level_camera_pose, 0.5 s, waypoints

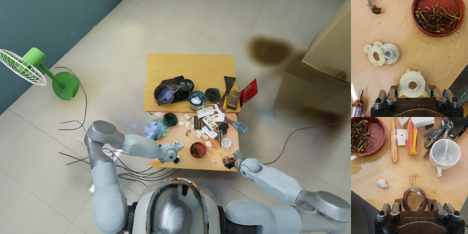R 327 1325 209, -16 95 27, 86 0 51, 47. L -8 1333 231, 11 99 9, 61 0 -80, 51. Camera 1354, 0 93 36, 100 0 0
R582831302484595527586500551047 L498833308511599509561500420051

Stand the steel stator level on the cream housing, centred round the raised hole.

R582829302484595526586500551035 L498833308511599508560500420068
